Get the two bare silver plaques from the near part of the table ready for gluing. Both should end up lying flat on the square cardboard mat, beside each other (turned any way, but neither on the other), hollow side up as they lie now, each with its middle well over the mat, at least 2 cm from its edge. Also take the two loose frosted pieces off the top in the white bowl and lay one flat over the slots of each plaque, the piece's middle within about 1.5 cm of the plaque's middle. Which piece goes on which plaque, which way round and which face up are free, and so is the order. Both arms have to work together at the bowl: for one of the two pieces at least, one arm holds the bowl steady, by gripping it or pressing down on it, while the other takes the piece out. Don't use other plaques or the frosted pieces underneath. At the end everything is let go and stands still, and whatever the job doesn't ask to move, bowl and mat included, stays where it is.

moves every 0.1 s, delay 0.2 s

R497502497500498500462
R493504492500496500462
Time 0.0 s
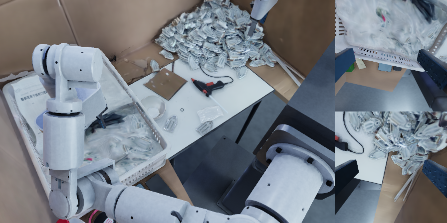C559 R595699469498600501564500577094e596576414 L443675330499600502566499575094e449640280

R487507484500493500473e506492498
R481510478500489500486e507491497
R474513470500484500495
R469517462500481499500
R466519458499480499500e496502488
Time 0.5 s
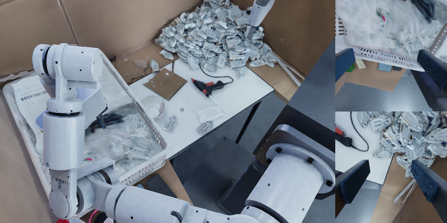C559 R588703461498600502551499586059e596575411 L443675330499600502566499575094e449640280

R466520457499480500500e497501493
R467519457500479501500
R468520455500478501500
R469520454499479502500e495505499
R470520453498479503500e496503508
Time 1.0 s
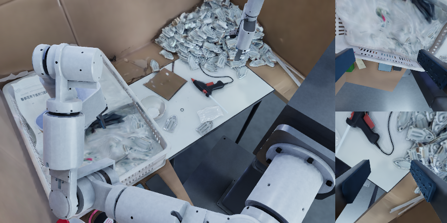C559 R570713440498600501515500599058e593577406 L443675330499600502566499575094e449640280

R472519453498479505500
R475520451497479507500
R479519450496480509500e497506537
R481518450495481510500
R484516450494482512500
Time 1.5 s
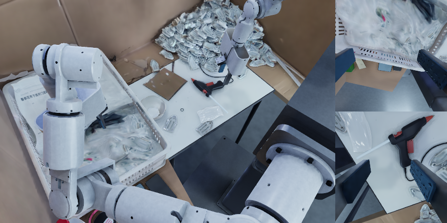C559 R556722418489599496479502598058e591581411 L443675330499600502566499575094e449640280

R488515451493483513500
R490514455493485513500
R491513459494486512500
R492514465495488509500e496546522
R492515470496491507500
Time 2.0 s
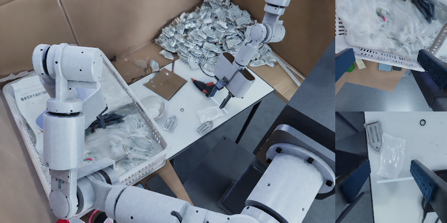C559 R549730394471594481447501585058e592600446 L443675330499600502566499575094e449640280

R492517479497494505500
R493517485498497502500
R494512490e493512493
R496508493
R498503496
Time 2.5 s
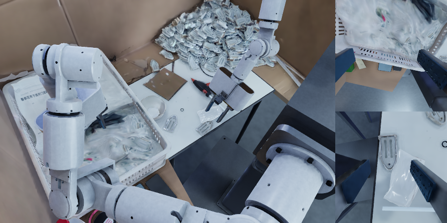C559 R545739383465589472437500578058e590618452 L443675330499600502566499575094e449640280

R499501497
R499500497
R499499497
R499499498
R499499498
R499500498
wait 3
R497503497500499500500
